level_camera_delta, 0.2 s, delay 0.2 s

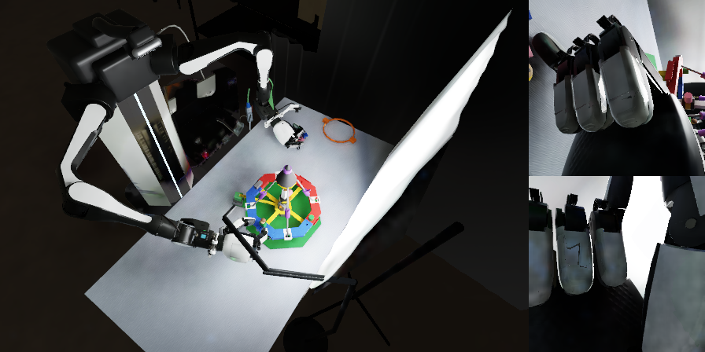R -20 884 367, 63 -2 78, -78 -3 63, 33, tips 39 97 68, 40 40 73, 23 74 8, 39 72 -5, 53 72 -17. L 163 1010 855, 42 90 12, 28 0 -96, 38, tips 30 -104 72, 31 -40 76, 20 -74 9, 32 -73 -5, 47 -73 -20. Camera 1024, 0 84 54, 100 0 0

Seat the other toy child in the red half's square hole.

R500500500500500500506t500499500i500501500 L500502500500499502462t501508498i500491497r500500500
